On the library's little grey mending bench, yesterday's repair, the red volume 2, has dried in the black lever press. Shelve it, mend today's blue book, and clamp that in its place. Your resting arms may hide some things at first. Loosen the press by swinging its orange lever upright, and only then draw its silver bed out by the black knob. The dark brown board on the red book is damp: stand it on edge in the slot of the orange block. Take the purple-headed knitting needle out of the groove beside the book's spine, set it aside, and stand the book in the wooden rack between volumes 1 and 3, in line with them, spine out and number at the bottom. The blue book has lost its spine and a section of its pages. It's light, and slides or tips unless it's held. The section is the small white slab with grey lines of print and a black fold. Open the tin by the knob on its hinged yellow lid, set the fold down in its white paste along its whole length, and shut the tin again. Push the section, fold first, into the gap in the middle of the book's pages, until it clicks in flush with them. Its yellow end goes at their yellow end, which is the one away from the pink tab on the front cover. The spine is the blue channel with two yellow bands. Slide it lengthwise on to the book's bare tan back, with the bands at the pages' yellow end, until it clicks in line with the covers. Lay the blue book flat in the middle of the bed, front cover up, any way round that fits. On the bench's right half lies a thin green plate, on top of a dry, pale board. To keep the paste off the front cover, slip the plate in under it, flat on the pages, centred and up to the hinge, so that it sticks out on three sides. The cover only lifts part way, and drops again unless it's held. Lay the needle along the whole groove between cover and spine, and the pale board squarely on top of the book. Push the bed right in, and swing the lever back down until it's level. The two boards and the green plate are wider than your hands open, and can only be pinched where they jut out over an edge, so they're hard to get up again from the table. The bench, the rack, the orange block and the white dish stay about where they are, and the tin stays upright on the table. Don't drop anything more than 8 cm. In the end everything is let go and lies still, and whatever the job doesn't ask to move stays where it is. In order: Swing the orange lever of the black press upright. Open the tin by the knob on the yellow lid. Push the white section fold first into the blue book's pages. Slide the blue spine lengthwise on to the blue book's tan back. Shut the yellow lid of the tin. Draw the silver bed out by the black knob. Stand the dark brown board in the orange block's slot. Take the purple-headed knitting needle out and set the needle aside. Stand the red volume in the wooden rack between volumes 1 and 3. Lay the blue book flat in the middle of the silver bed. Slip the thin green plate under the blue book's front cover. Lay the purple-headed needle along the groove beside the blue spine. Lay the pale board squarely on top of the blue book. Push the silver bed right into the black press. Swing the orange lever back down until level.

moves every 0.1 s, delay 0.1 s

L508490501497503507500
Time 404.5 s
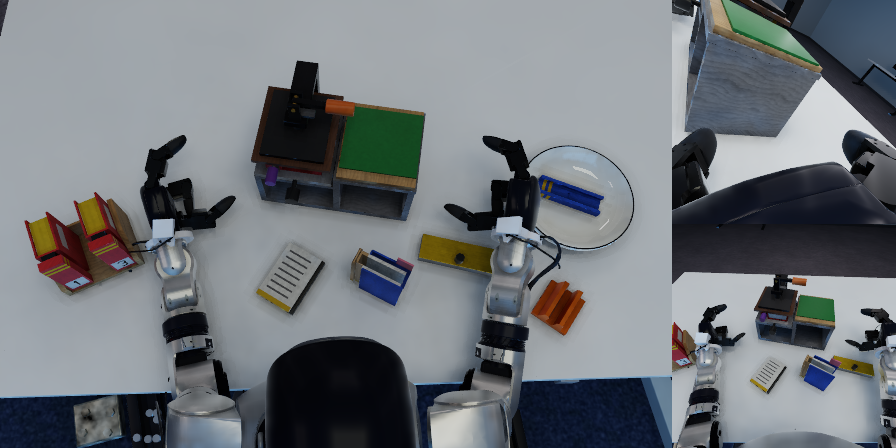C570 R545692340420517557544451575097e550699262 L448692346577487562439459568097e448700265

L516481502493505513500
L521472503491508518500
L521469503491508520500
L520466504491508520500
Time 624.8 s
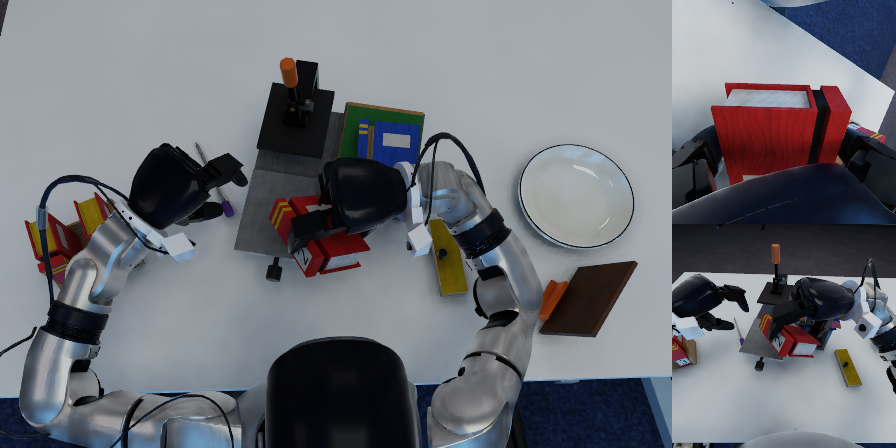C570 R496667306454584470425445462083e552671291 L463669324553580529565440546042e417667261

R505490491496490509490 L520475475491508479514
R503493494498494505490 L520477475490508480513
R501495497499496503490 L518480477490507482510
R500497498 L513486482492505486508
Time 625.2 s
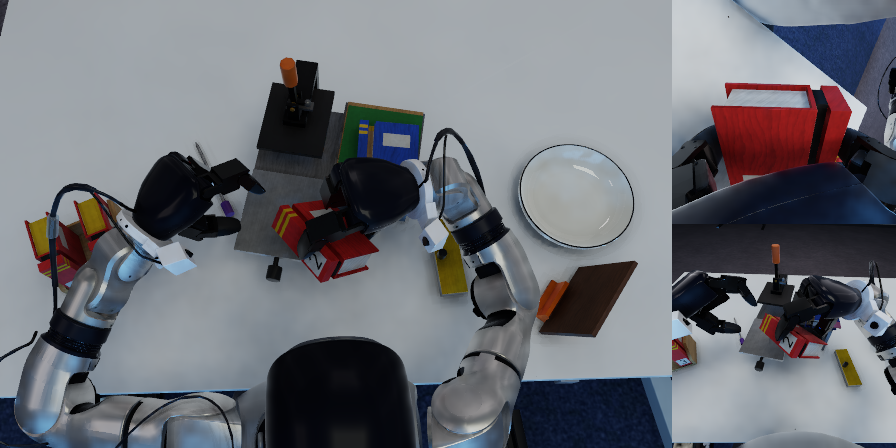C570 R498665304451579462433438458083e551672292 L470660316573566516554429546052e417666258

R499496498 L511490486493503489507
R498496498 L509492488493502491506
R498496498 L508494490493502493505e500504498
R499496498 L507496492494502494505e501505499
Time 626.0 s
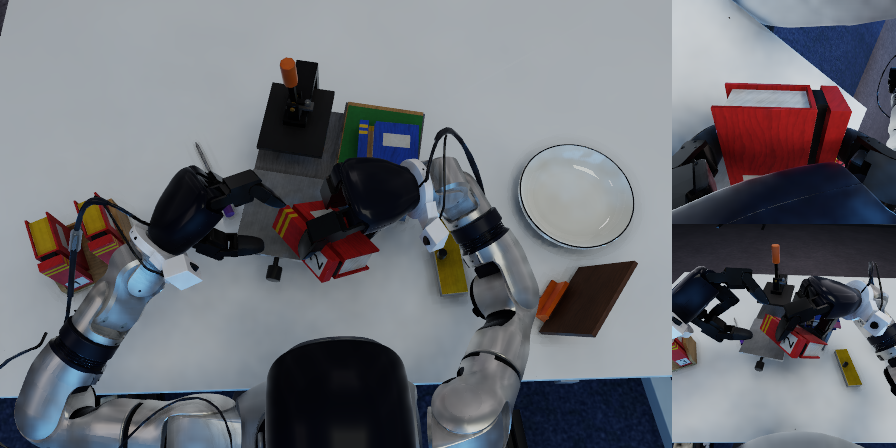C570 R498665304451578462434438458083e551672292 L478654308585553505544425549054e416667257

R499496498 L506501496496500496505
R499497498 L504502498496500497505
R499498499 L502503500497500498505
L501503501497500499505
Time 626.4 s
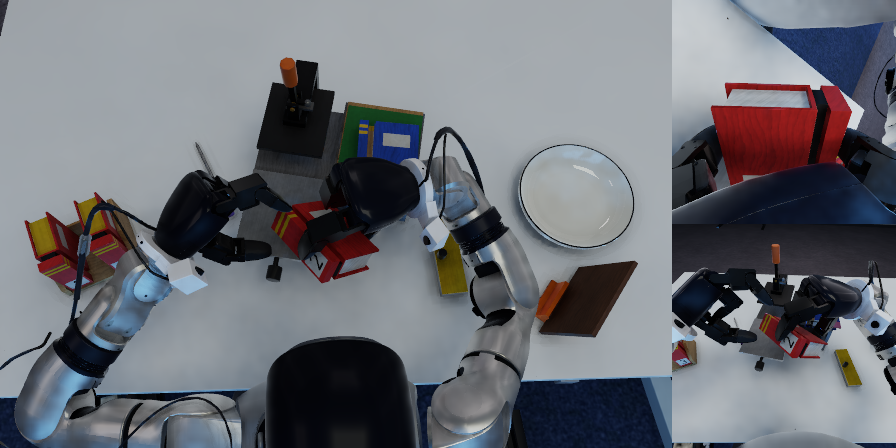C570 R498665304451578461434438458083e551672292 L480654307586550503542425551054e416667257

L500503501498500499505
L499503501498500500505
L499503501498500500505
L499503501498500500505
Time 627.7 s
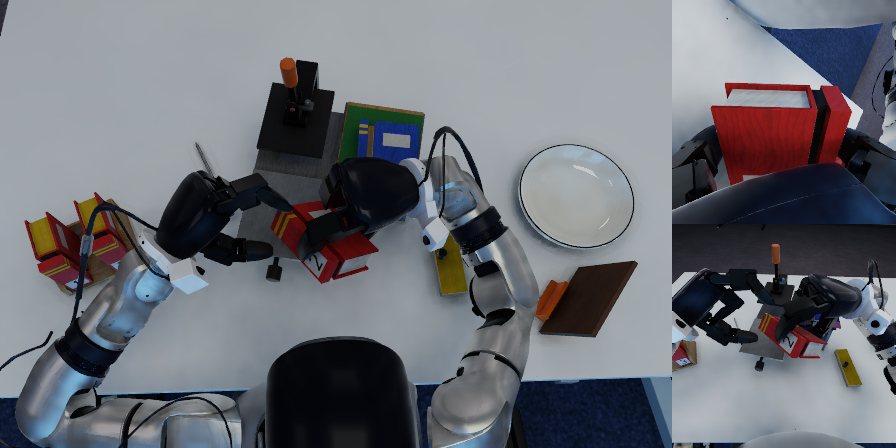C570 R497664304451578461435437457083e550671292 L480654307587549502541425551055e417668258

L500515503496501496500
L503511503
L506509502
L508507501
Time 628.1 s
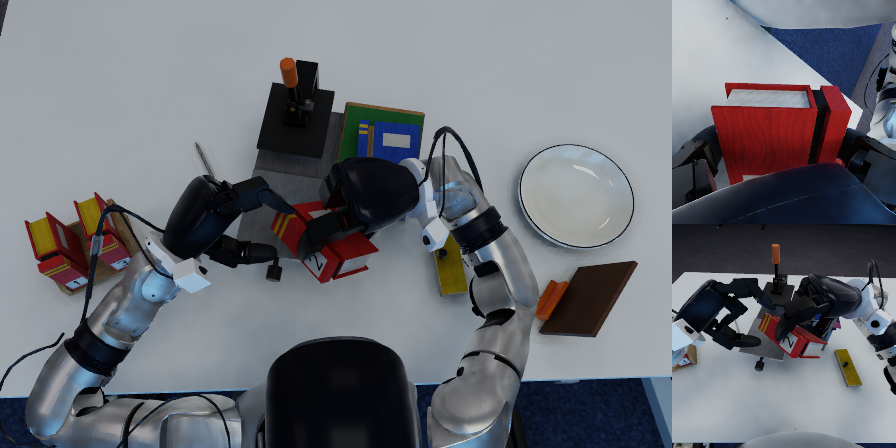C570 R497664304451578461435437457083e550671292 L481657307589545500538424553055e417671258

L506506500
L506506500
L507506500
L505504500
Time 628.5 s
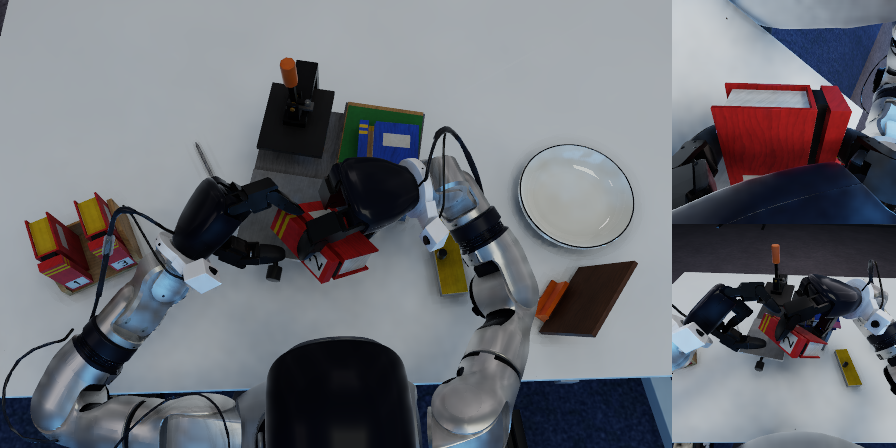C570 R497664304451578461435437457083e550671292 L483659307589545500538425554055e418672259

L504504500
L504504500
L503503500500500500460
L502503500500500500460
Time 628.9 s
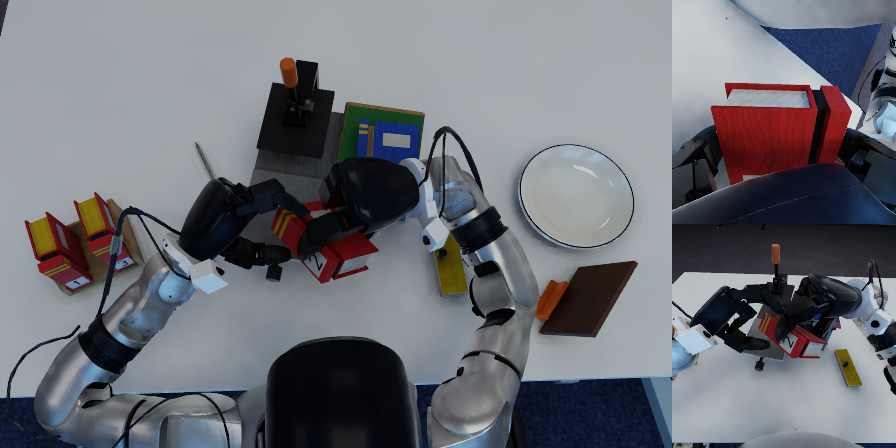C570 R497664304451578461435437457083e550671292 L485660307589545500538425554051e418672260

L501502500500500500460
L501502500500500500471
L501502499500500500471
L501501499500500500471
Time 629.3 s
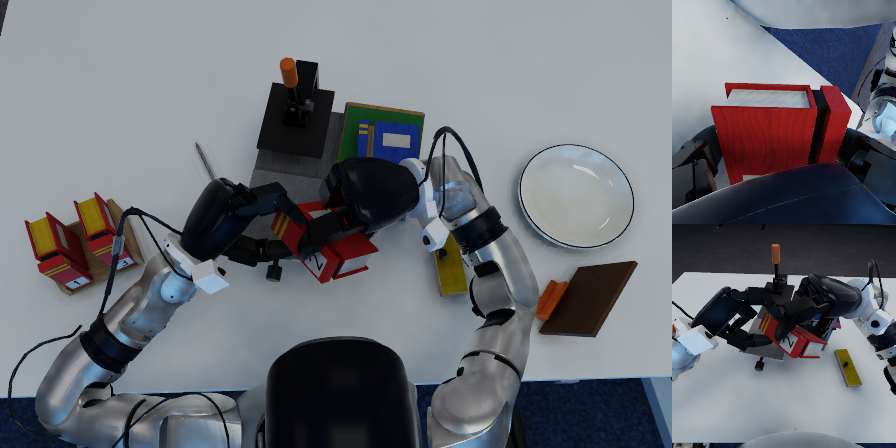C570 R498664304451578461435437457083e551671292 L485660307589545500538425554033e419673260

L500501499
hold
hold
hold
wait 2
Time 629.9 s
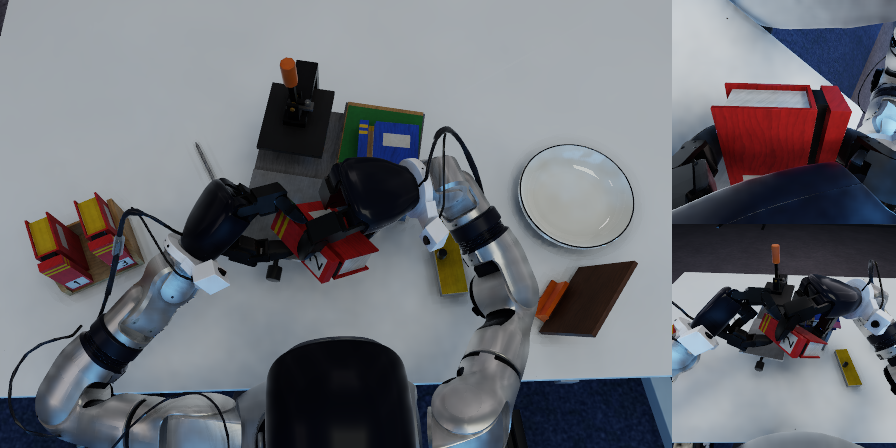C570 R498664304451578461435438457083e551671292 L485660307589545500538425554033e419673260

R500500500500500500517 L501500499
R500500500500501500517 L502499499
R503495502500501500514
R507492504500500499509
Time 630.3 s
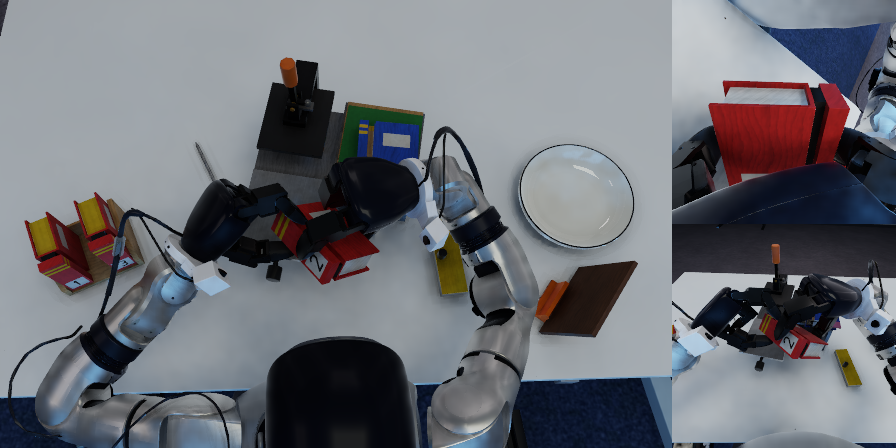C570 R497664304450577461435437457087e551671292 L485660307589545500538424553033e419673260

R513486507500500499507
R516483510499501499506
R512490507500501499505 L487504497505495502490
R507497504499501499505 L475509494510490504490
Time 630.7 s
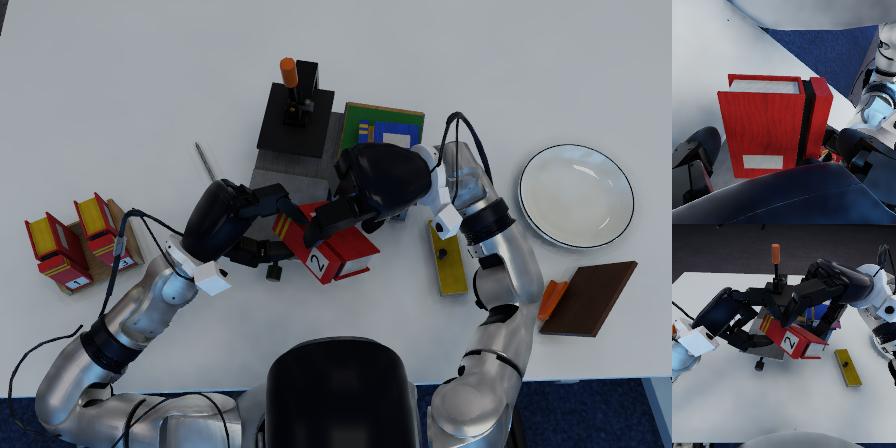C570 R501658306450577461436436457090e551668293 L485660307589545501538425554033e418672259

R503502502500500499505 L470506491514486499490
R502503502500501498505 L473499489516485493490
R502503502500501498505 L474496488515484490490
R502503501501501498505 L475496488514483490490
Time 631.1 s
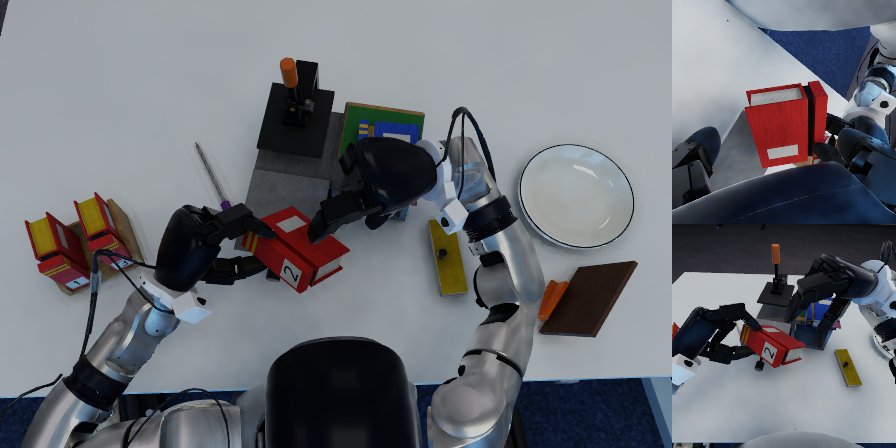C570 R501658306449576460436436458091e551667293 L473665304588540525523418552033e418673243

R502503501 L475496487512482491490
R502503501 L474498486510481493490
R502503501 L473501484508480498490
R501503501 L472503484507480502490
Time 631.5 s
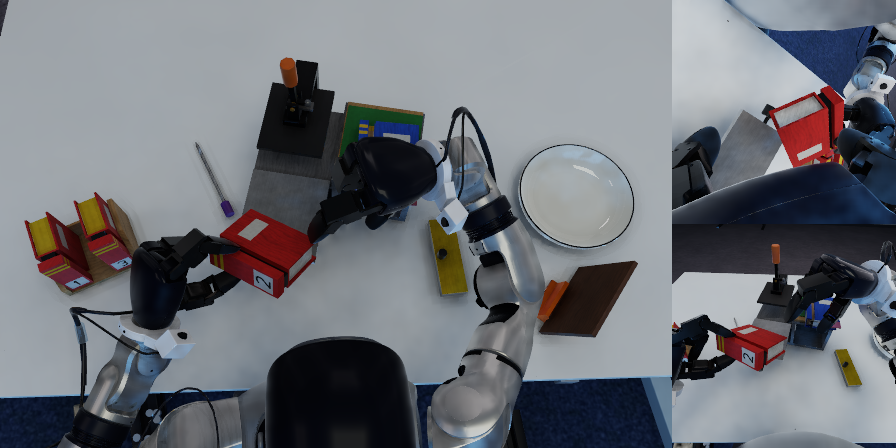C570 R501658306449577460436436458091e551667293 L464665300583529547505412546033e423676230

R501503501 L473505485504481509490
R501503500 L474506486502482513490
R501502500 L477507487500484516490
R500502500 L479508489499486518490
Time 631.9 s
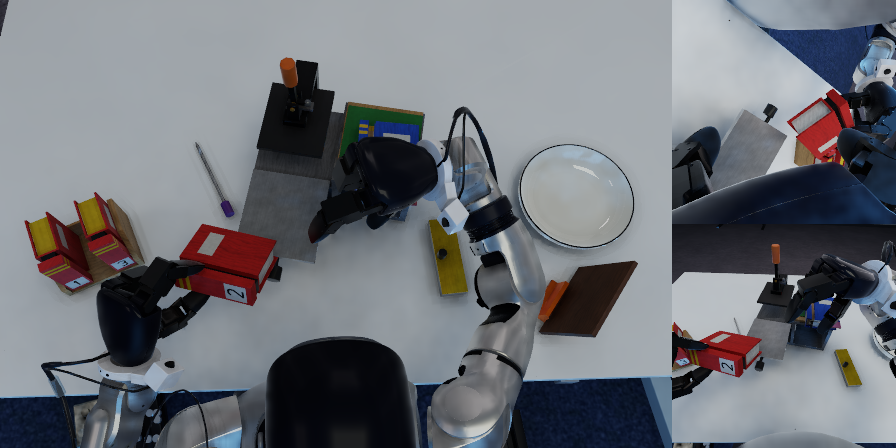C570 R502658307450577461436436458091e551667293 L454667295566535566503410544033e430674217

R500502501 L481509491498489519490
R500502501 L482510492497490520490
R500502501 L483511493496490521490
R500502501 L482512494496490521490
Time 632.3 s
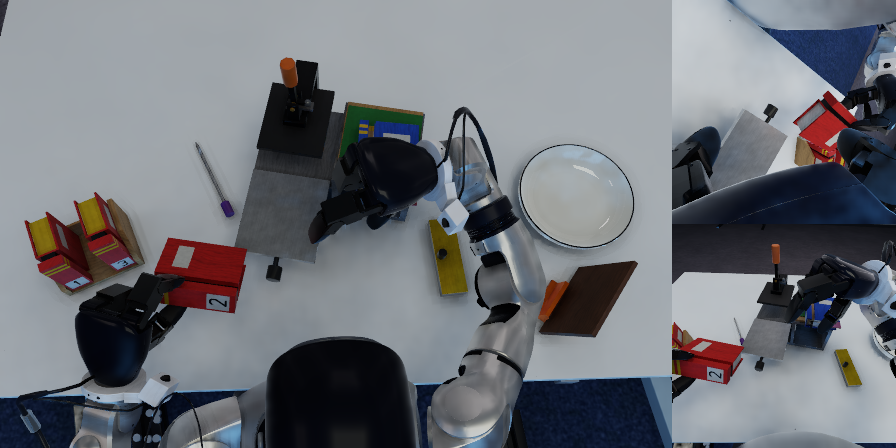C570 R502658307450577461435436458091e551667293 L447670292546550574518414547033e434671211

L483512494496491522490
L483512495496492522490
L483513495496492522490
L483513496496492522490
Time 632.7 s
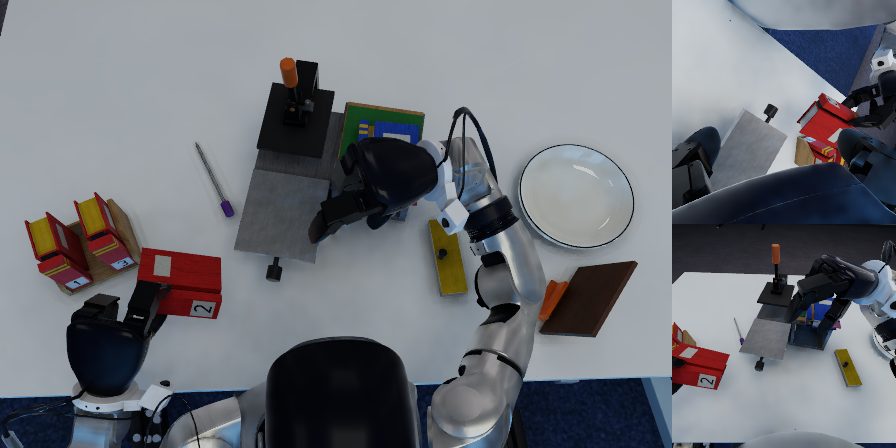C570 R502658307450577461435437458091e551667293 L441673290524561575535422552033e437670208

L483514496496493522490
L484514496496493522490
L484514496496494522490
L485513497496494523490
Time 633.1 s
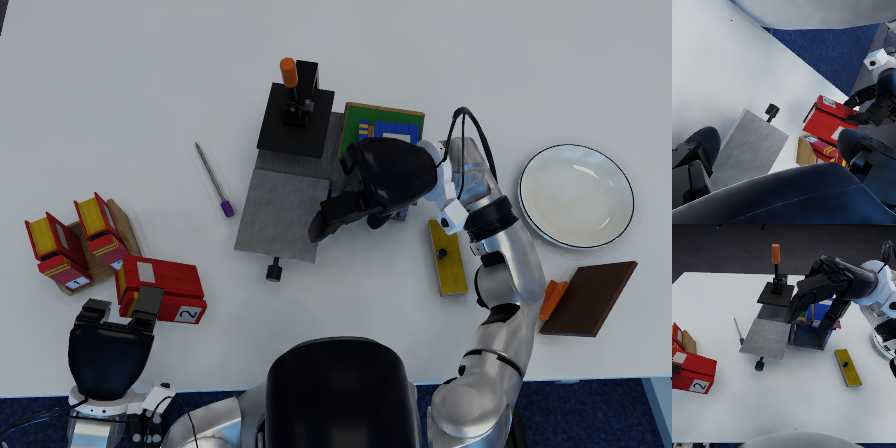C570 R502658307450578461435437458091e551667293 L436677289501567574551436558033e438670208

L485513498497495523490e505509500
L485513498498496523490e506511501
L486514498497497523490
L486515498496497523490
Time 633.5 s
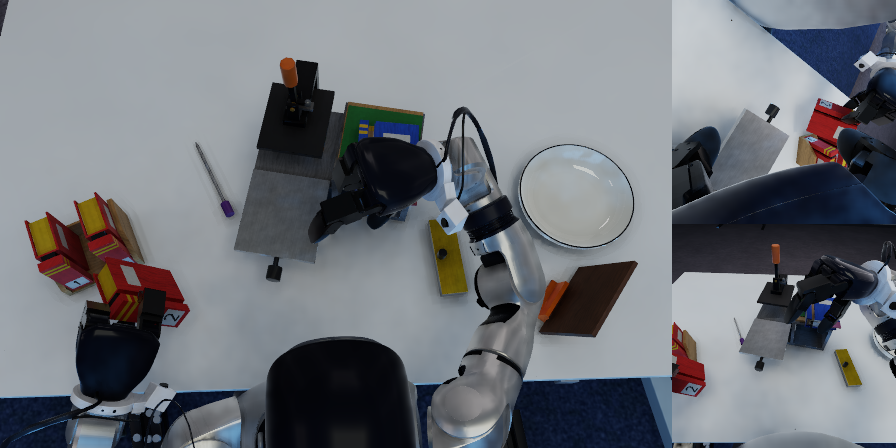C570 R502658307450578461435437458091e551667293 L431680289478566572564454561033e440674208

L486514499497497523490
L487515499498497522490
L487515500498498522490
L488515500498499521490
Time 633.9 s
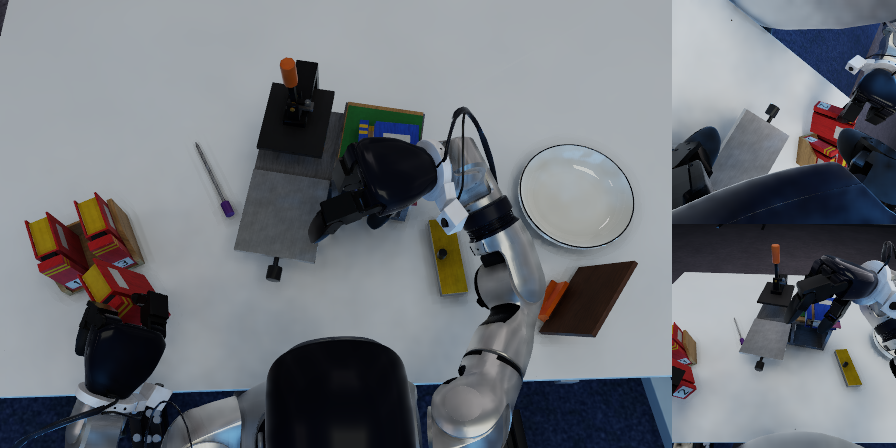C570 R502658307450578461435437458091e551667293 L426684290458558570573475564033e441676209

L491511499498500515490
L493510499498500511490
L494509500498500509490
L494509500498500510490
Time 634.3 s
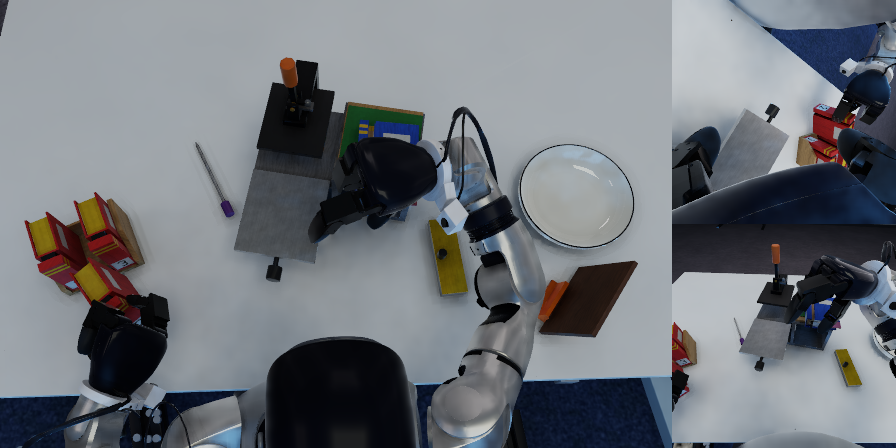C570 R502658307450578461435437458091e551667293 L423687290448550569576491564033e441679210

L496508499498499508490
L496508500499500506490
L496508501499500506490
L497507500499500505490
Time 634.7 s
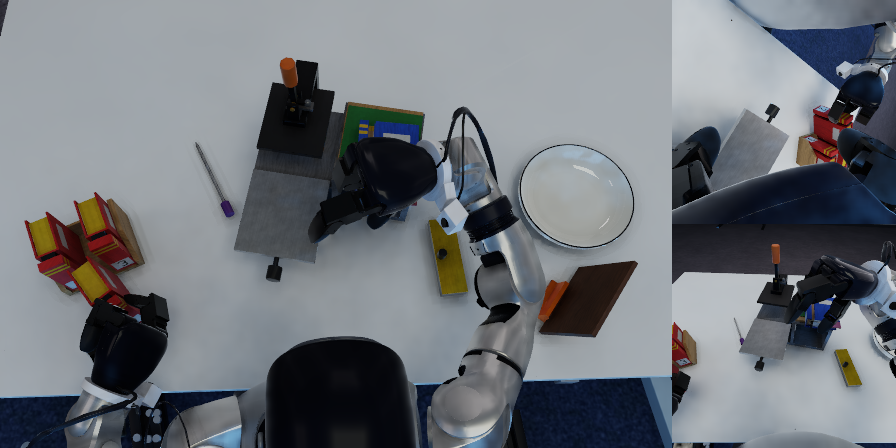C570 R502658307450578461435437458091e551667293 L421689291443545569577499564033e441680211

L499505499
L500503498e499494497
L501503498e498494497
L501503498
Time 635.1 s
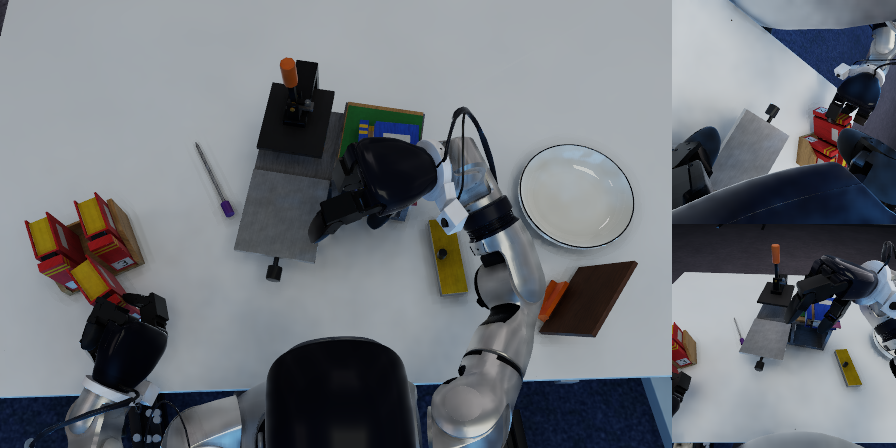C570 R502658307450578461435437458091e551667293 L421690291441543569577503564033e440681212

L500503498
L500503497
L500502497
L501502497
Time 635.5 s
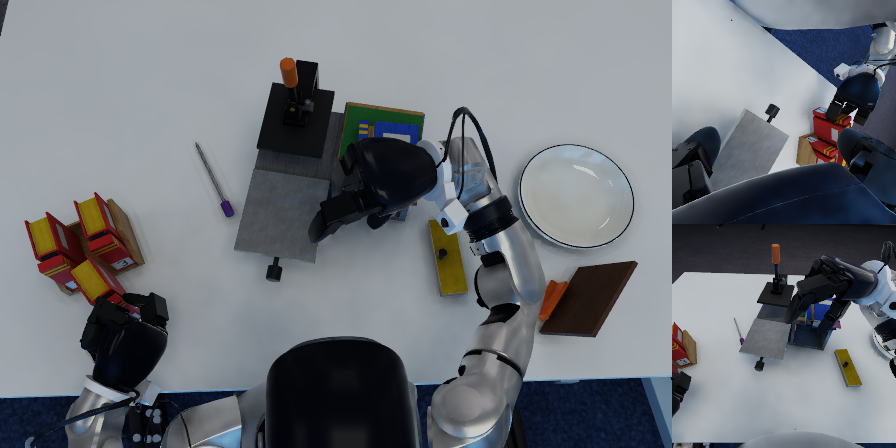C570 R502658307450578461435437458091e551667293 L421690291441543569577503564033e440680211

L501502497
L501502497
L501502497
L501502497
L501501499
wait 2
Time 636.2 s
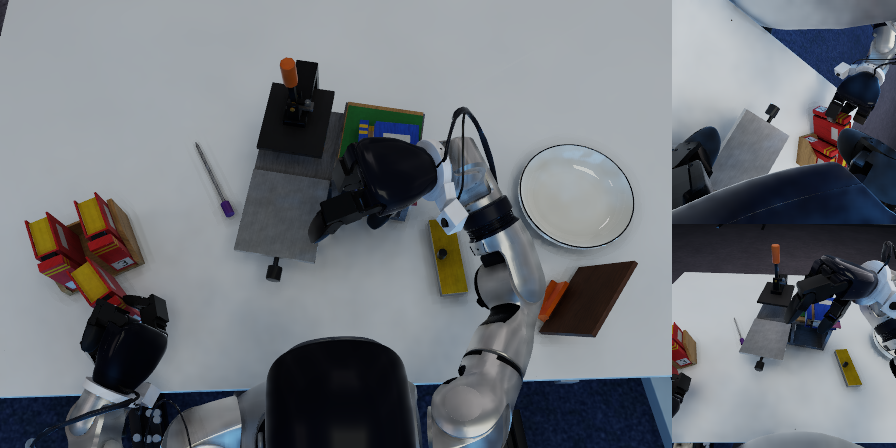C570 R502658307450578461435437458091e551667293 L421690291441544568577503564033e440679211

hold
L500501501
L499502502
L497502502
L496503502500499499490
L495502504
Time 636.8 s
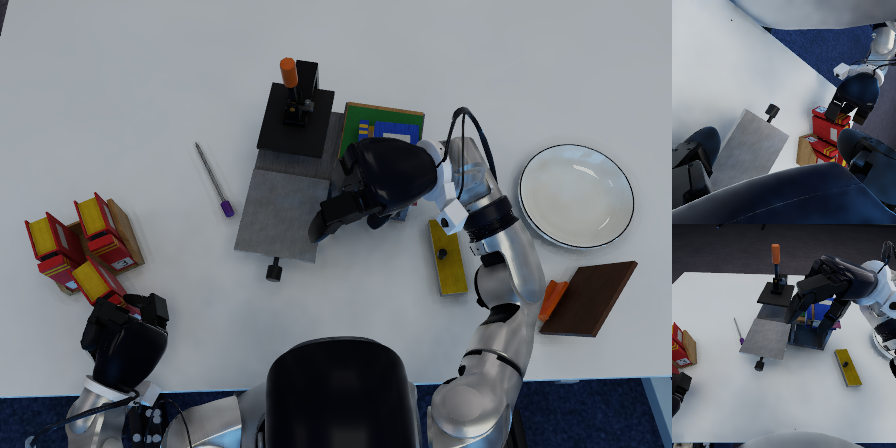C570 R502658307450578461435437458091e551667293 L420691291442544568577502564033e440679211

L496501506e490494504
L496501507e488492504
L497501506
L497501503
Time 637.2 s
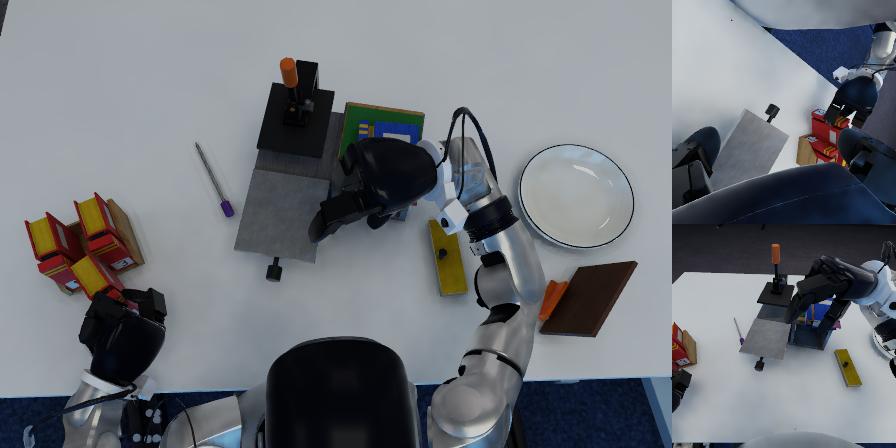C570 R502658307450578461435437458091e551667293 L420691293442544568577502564033e437678213

L498500501
hold
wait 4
L498500501
L498500501
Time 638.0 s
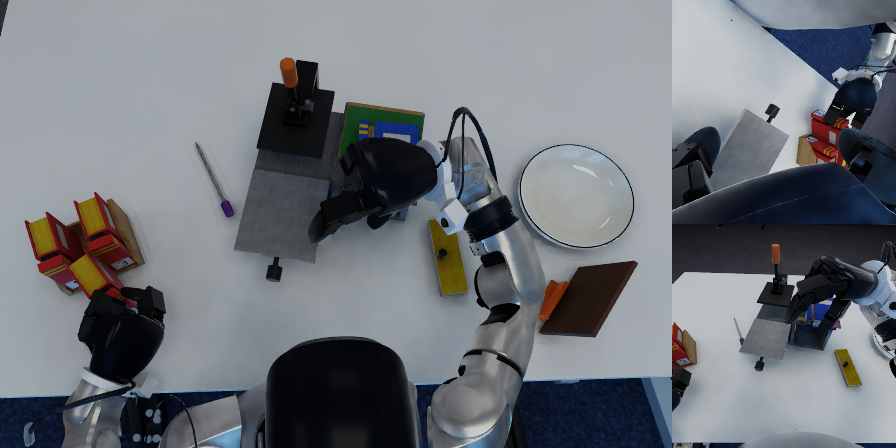C570 R502658307450578461435437458091e551667293 L419691294442545568576502564033e436678213

L500500502
L503500503
L504500503
L505500502e495493500
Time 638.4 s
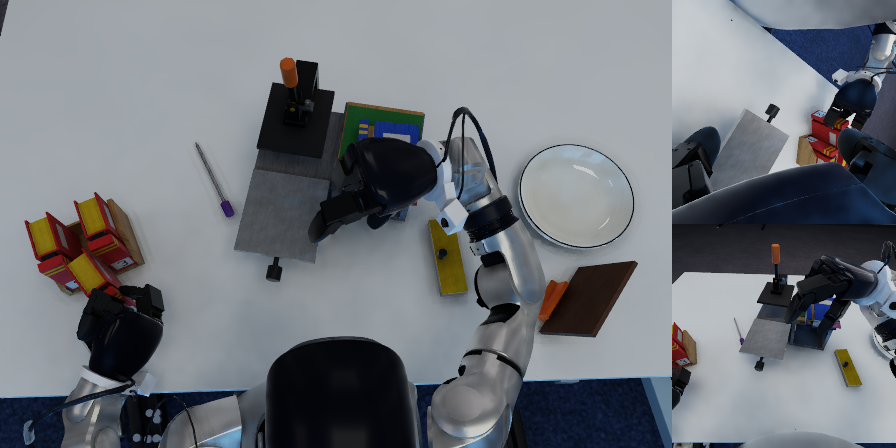C570 R502658307450578461435437458091e551667293 L419691295441545568576501565033e436678214

L502500502500503501490e492490501
L499500502500505500490
L495500503501507499490
L493501502500508499490
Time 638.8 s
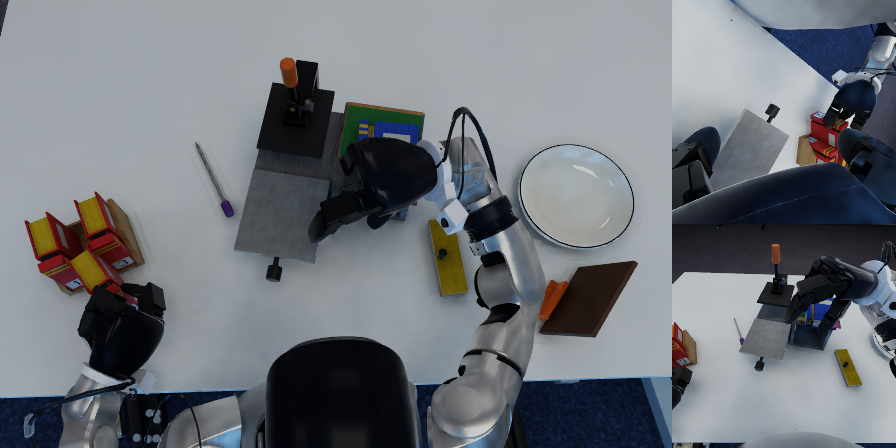C570 R502658307450578461435437458091e551667293 L419691295443544569578502562033e433676214

L492500503500509500490
L492500503500508500490
L494500503500506500490e490490506
L494499503501506500490e490489506
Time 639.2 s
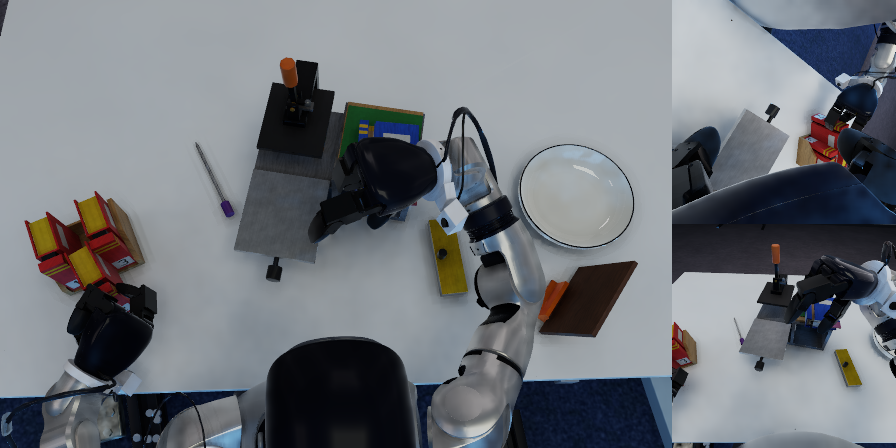C570 R502658307450578461435437458091e551667293 L416692296451545574584502554033e430674216

L494499504501506499490
L493499504501506499490
L495500502500503499490
L497500500
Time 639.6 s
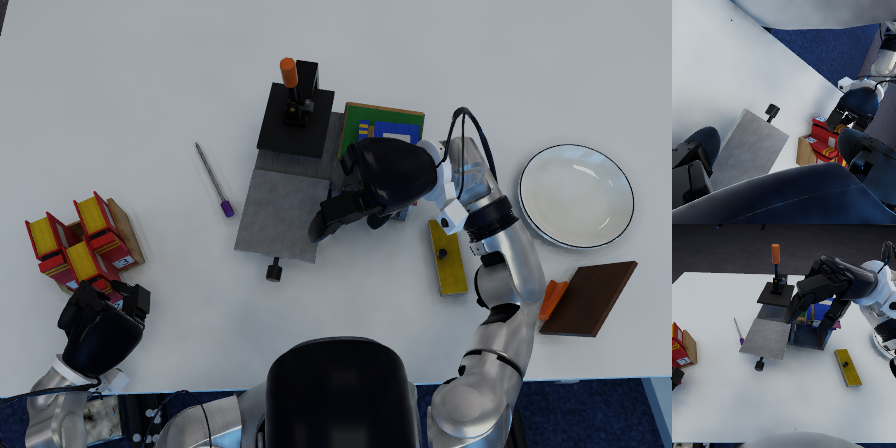C570 R502658307450578461435437458091e551667293 L414692298456544578588502548033e427671218

hold
hold
L496500506500501500490
L492500512500502500490
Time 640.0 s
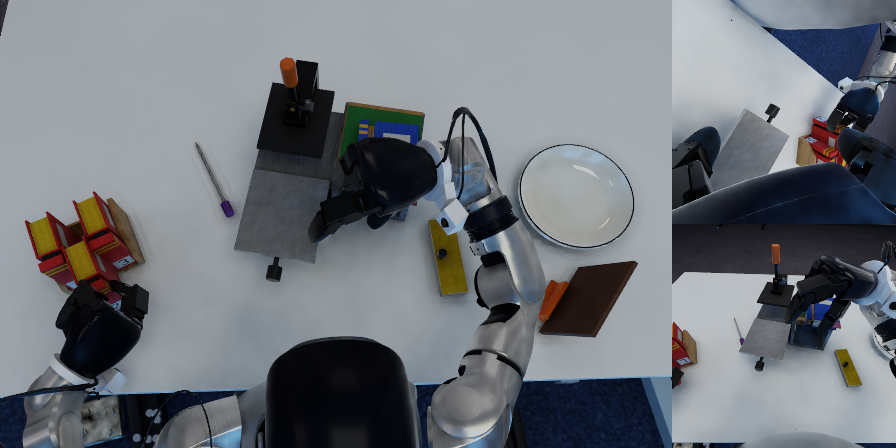C570 R502658307450578461435437458091e551667293 L414692298457545578588502548033e426671219

L490501516500503500490
L489503515499503499490
L491504511
L494505508
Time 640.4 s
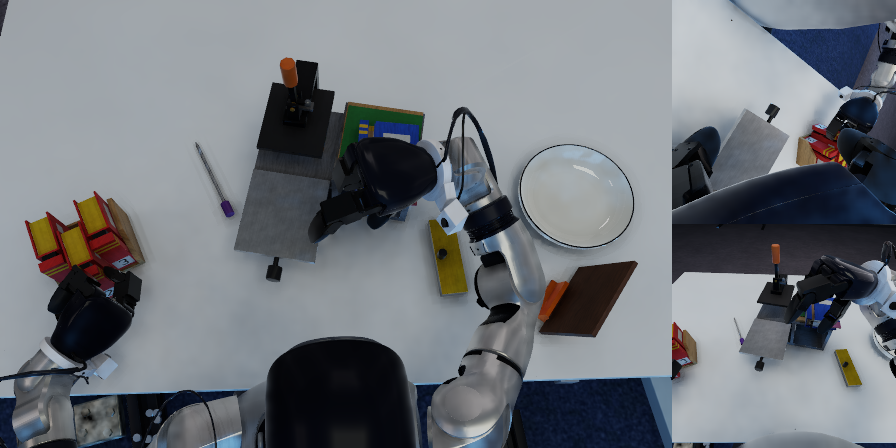C570 R502658307450578461435437458091e551667293 L411692303459544580590502544033e423671224

L496504505e495494506
L497502505e495493506
L498501502501500500527
L499501501501499500527
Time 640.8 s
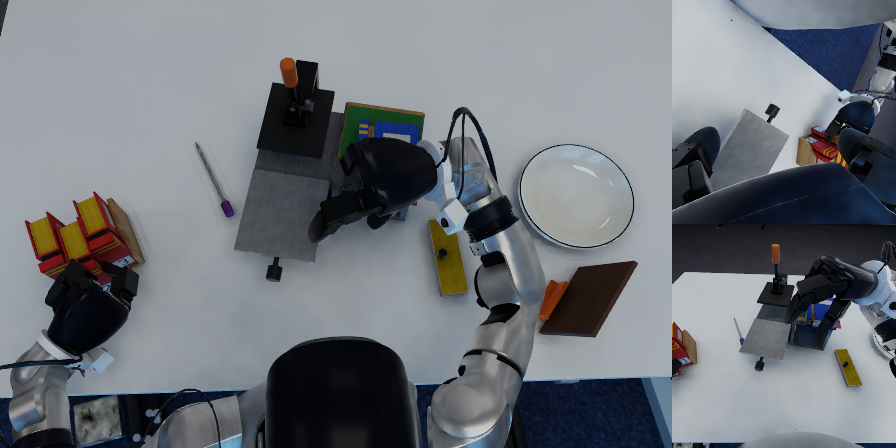C570 R502658307450578461435437458091e551667293 L410693305460545580590501544033e421670227

L499500500500500500520
L499500500500500500515
L499500500500500500511
L499500501500500500508
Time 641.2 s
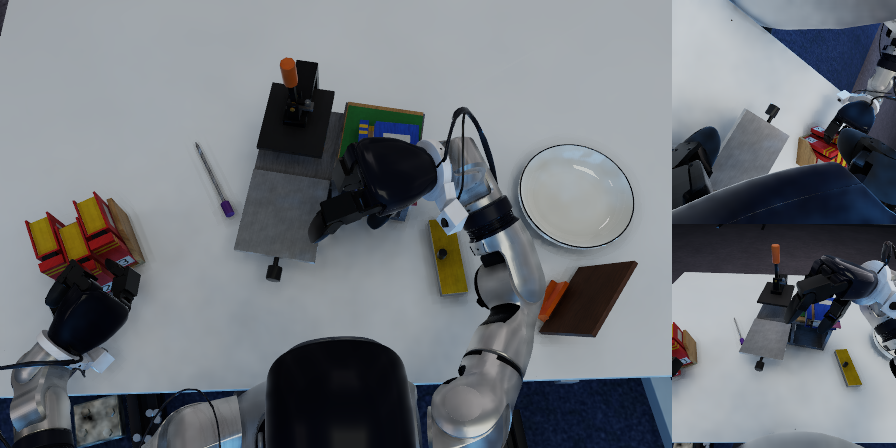C570 R502658307450578461435437458091e551667293 L410693305460545580590501544047e421670227

L499500501500500500507
L500500500500500500506
L500499500500500500505
R506500507504505496500 L504499490500500500505
R511500514508510492500 L509499480500500500505
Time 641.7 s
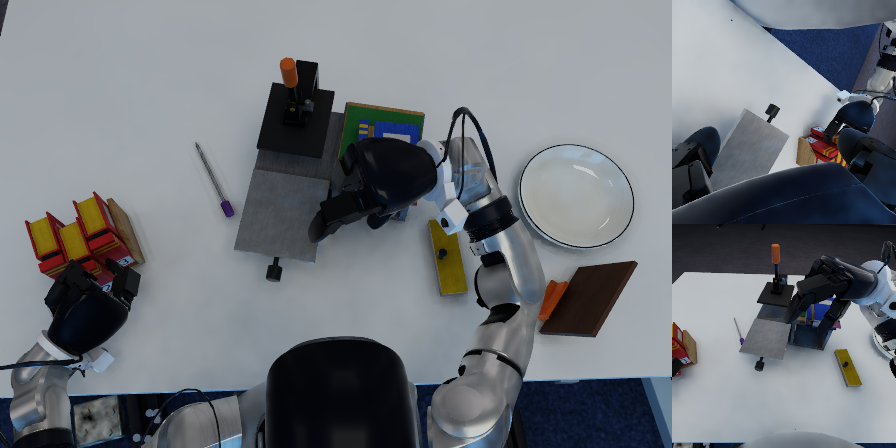C570 R502658307450578462434437458091e551666293 L410693305460545580590501544050e422671227

R513502519512514489500 L506511488501500501460
R512504519513516488500 L501523501502501502460
R511506518514516488500 L498521505501501501460
R510506517514516488500 L498516500498500501475e496497505
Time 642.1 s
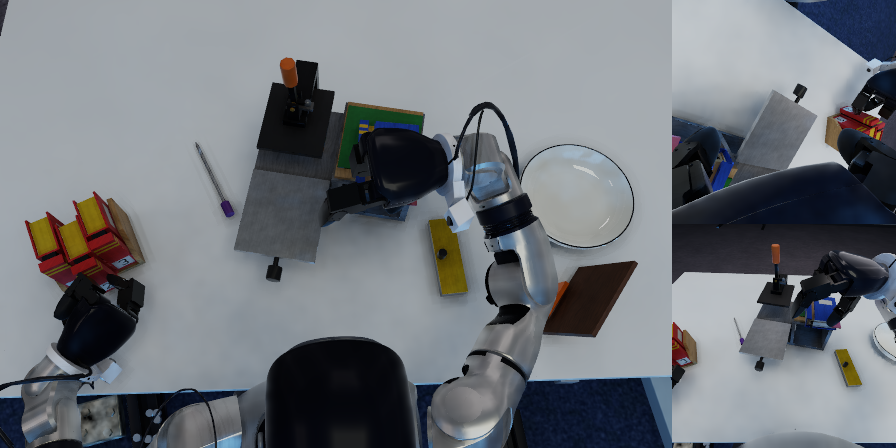C570 R506659313456588480421452462091e554664292 L411697302460544581590500544020e423672224

R509506517514515488500 L498506501498500501489e494491505
R509506517514516488500 L496502505
R509507517514516488500 L494501509
R509507517514516488500 L494500511
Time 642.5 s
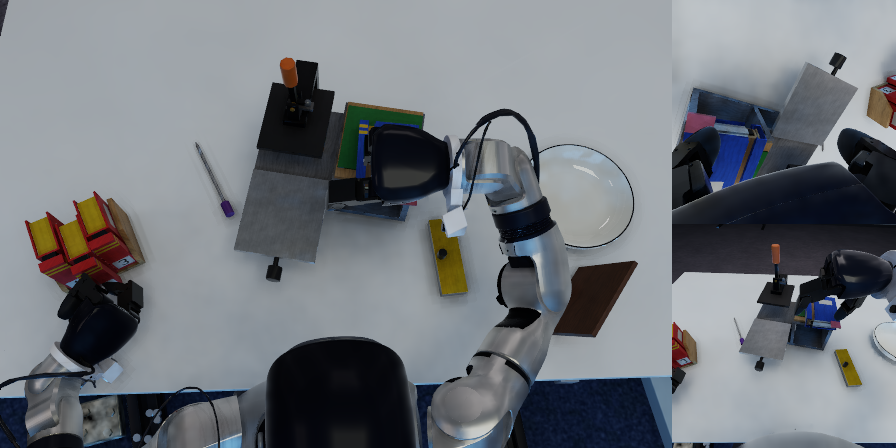C570 R509662318467595502409469471091e557662290 L411700303460544580590502544000e422672227

R509507517514516489500 L494501511
R510507518514517489500 L493502511
R510508518515517489500 L493501510e495496512
R510508519515517488500 L494501508e495495511
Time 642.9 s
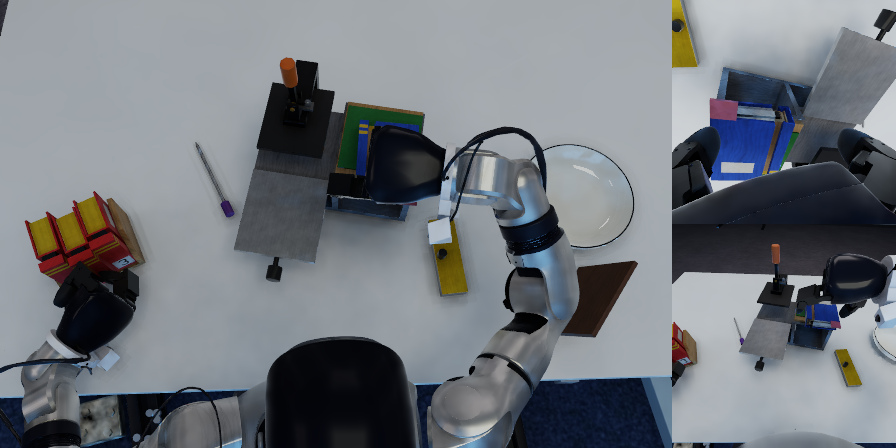C570 R512665324483596522402486485091e559663289 L409700307460544580590502544000e421673230

R510509519514516489500 L496501506
R510509520513515490500 L497501505
R509511518511511492500 L498500503
R506511516508508495500 L498499501
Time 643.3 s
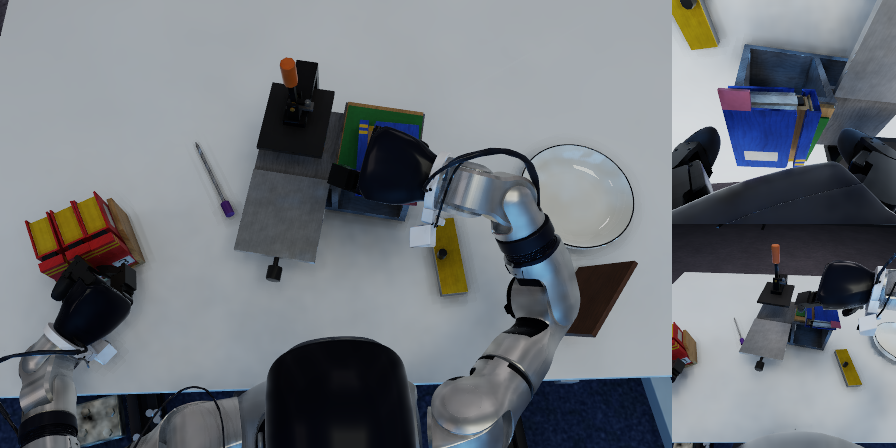C570 R515669329500593538400499501091e560666287 L408700309460545580590501544000e420672233

R504507510505505497500 L501499496
R502501505503503499500 L503499492
R501498502 L503497494
R501498501 L503496496
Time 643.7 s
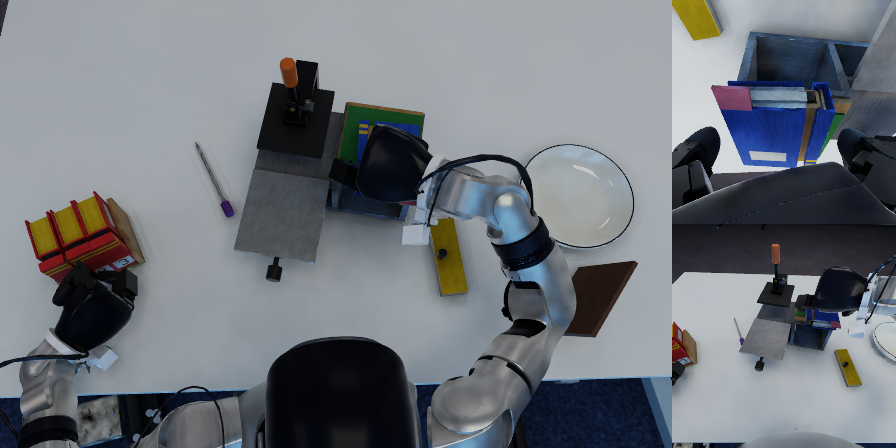C570 R516671332505591542400503506091e560667287 L408701307460546579590502544000e420671231

R501499501 L503497495
R501499501 L504498493e500493495
R501498501 L504497494e500492496
R501498501 L504498494
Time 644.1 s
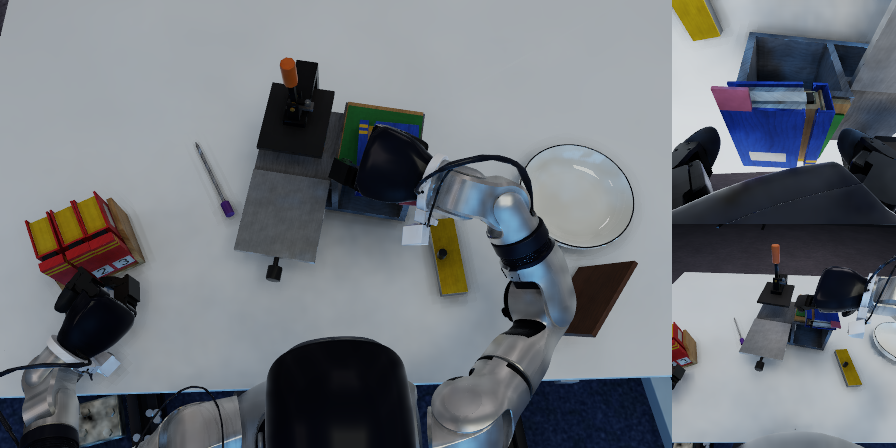C570 R516671332505591542400503506091e560667287 L409700304460546579590502544000e420670229

R501498501 L504499494
R501498501 L502499496
R501498501 L501498499
R501498502
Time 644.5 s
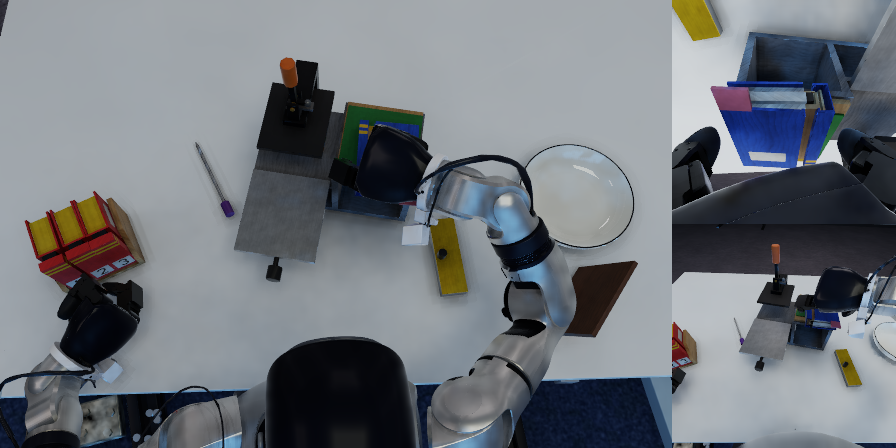C570 R516671332505591542400503506091e560667287 L411700302460545580590502544000e421668227

R501498502
R501498502
R501498501
R501498501
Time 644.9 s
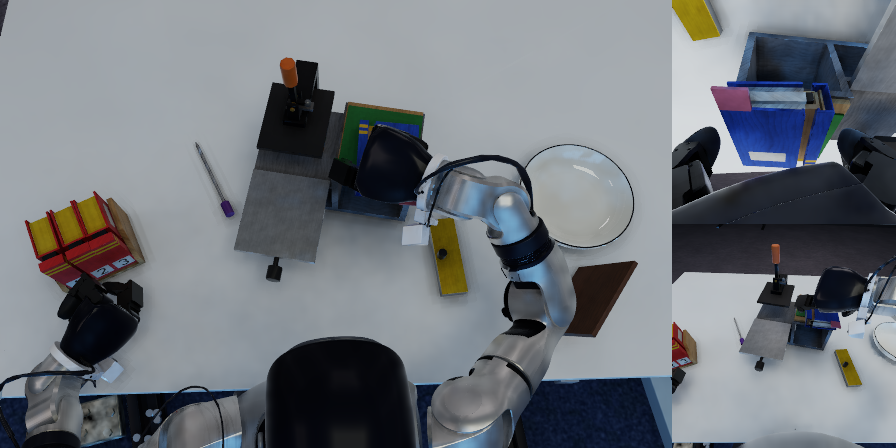C570 R516671332505591542400503506091e560667287 L411700302460545580590502544000e421668227

R501498501
R501498501
R501498501
hold
hold
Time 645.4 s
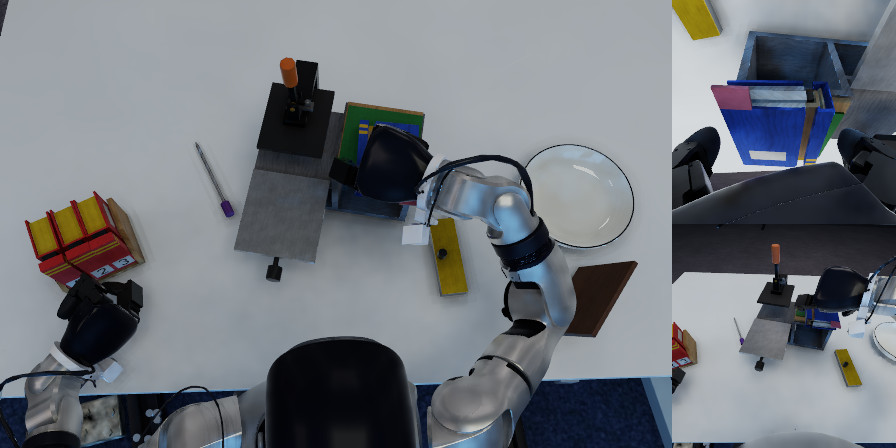C570 R516671332505590542400502506091e560667287 L411700302460545580590502544000e421668227

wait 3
R500506503
R500510506
R501513507
R501513505
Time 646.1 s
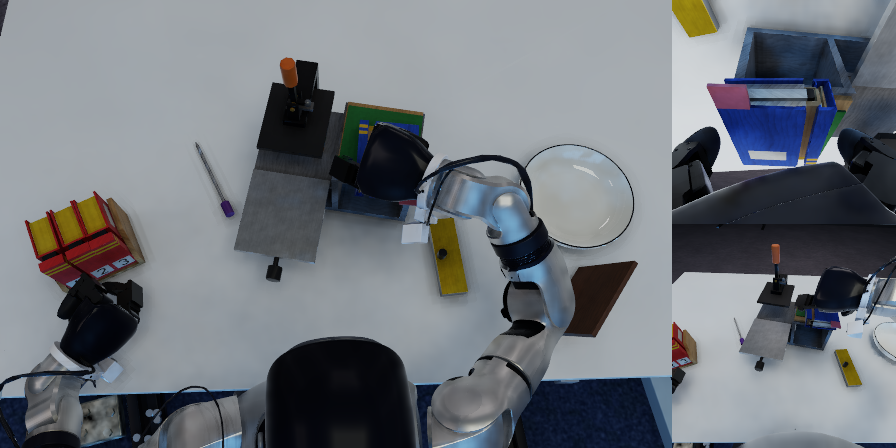C570 R516672334504590544400502507091e560668287 L411700302460545580590502544000e421668227

R500513504
R499512503
R499511504
R499508502
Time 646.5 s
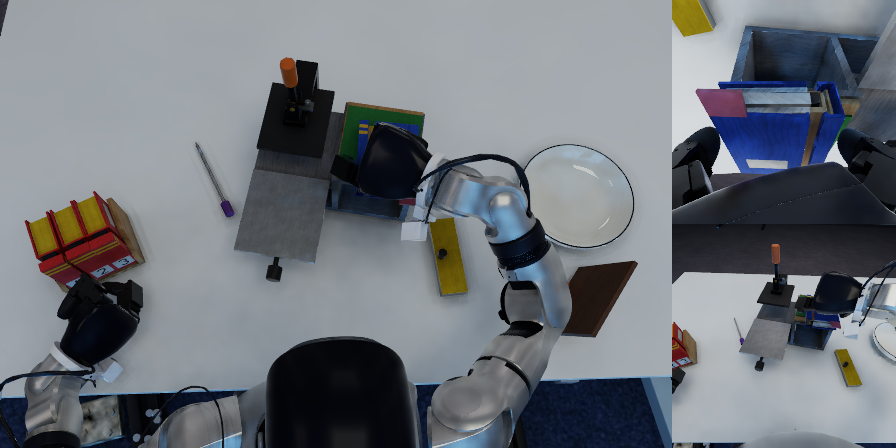C570 R516675335505590544400502507091e559669287 L411700302460545580590502544000e421668227

R500508502
R499508501
R499507501499499499460
R499506500499499499460
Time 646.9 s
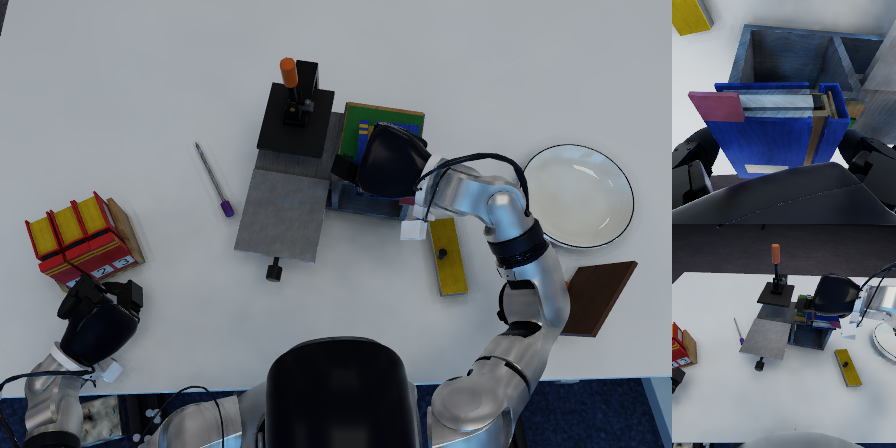C570 R517677336505590544400502507088e559670287 L411700302460545580590502544000e421668227

R499504499499499499460
R499504499498499500460
R499504499498499500460
R499504499498499499460
